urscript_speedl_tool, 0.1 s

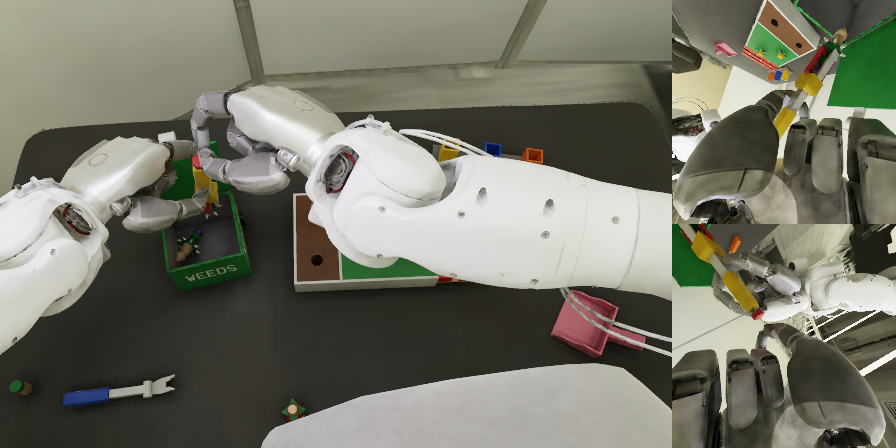R -146 442 312, -83 56 7, 7 22 -97, 0, tips -41 -88 189, -40 -90 189, -28 -73 100, -8 -77 94, 10 -85 84. L -166 548 332, 53 80 28, -11 -26 96, 10, tips -44 84 190, -45 102 189, -28 77 99, -7 79 94, 11 86 83. Camera 766, 0 89 45, 100 0 0

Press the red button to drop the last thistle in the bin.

speedl(in_tool([0.045, -0.001, 0.037, 0.00, 0.00, 0.00]), a=5) # right
rq_move(255) # right
set_thumb([0.000, 0.000, 0.000]) # right
set_index([0.000, 0.000, 0.000]) # right
set_middle([0.000, 0.000, 0.000]) # right
set_ring([0.000, 0.000, 0.000]) # right
set_little([0.000, 0.000, 0.000]) # right
speedl(in_tool([0.000, 0.000, 0.000, 0.00, 0.00, 0.00]), a=5) # left
rq_move(255) # left
set_thumb([0.000, 0.000, 0.000]) # left
set_index([0.000, 0.000, 0.000]) # left
set_middle([0.000, 0.000, 0.000]) # left
set_ring([0.000, 0.000, 0.000]) # left
set_little([0.000, 0.000, 0.000]) # left
